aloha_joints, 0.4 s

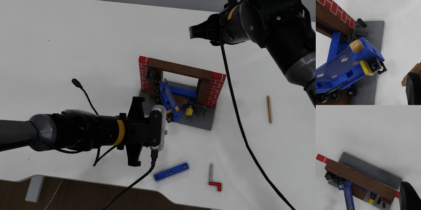R joints 30 102 -97 -4 58 13, 411 -81 332, 46 20 -87, 32 -95 -5, 15. L joints -42 99 -38 62 -13 -12, 253 16 151, 32 -58 -75, -93 -6 -36, 8. Camera 5 -17 886, 39 5 -92, 13 -99 0
[-0.728, 1.733, -0.663, 1.073, -0.221, -0.212, 0.08, 0.524, 1.779, -1.693, -0.062, 1.011, 0.231, 0.15]

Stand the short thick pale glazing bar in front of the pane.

[-0.630, 1.742, -0.688, 1.114, -0.195, -0.456, 0.00, 0.524, 1.779, -1.693, -0.062, 1.011, 0.231, 0.14]
